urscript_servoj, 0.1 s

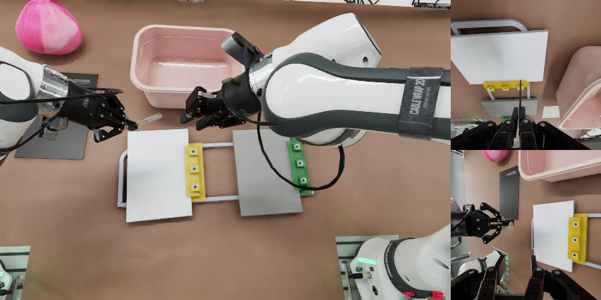R joints 56 -10 0 -138 59 155 8, 293 -10 304, -1 67 -74, 0 -74 -67, 38. L joints -51 -8 6 -149 -77 154 -65, 337 138 202, 3 -65 -76, 100 -1 4, 3. Camera 10 -9 859, 37 -11 -92, -4 -99 10
servoj([0.9773, -0.1733, 0.0080, -2.4150, 1.0270, 2.6978, 0.1330]) # right
rq_move(139) # right
servoj([-0.8876, -0.1437, 0.1034, -2.5991, -1.3498, 2.6875, -1.1431]) # left
rq_move(247) # left

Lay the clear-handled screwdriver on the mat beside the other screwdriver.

servoj([0.9750, -0.2049, 0.0088, -2.4312, 1.0136, 2.6836, 0.1452]) # right
rq_move(141) # right
servoj([-0.7940, -0.0242, 0.1500, -2.5436, -0.9363, 2.6708, -1.3986]) # left
rq_move(254) # left
